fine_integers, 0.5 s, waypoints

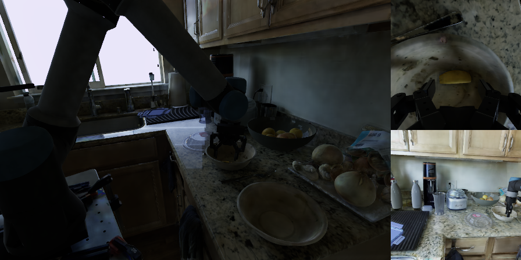R 568 -4 47, -7 8 -99, -70 70 10, 66. Camera 98 -480 424, 53 77 -37, 81 -58 -4
56817,-401,4720,11865,-28674,-1499,6587

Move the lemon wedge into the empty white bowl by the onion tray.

56795,-607,2474,12085,-28506,-1415,6600
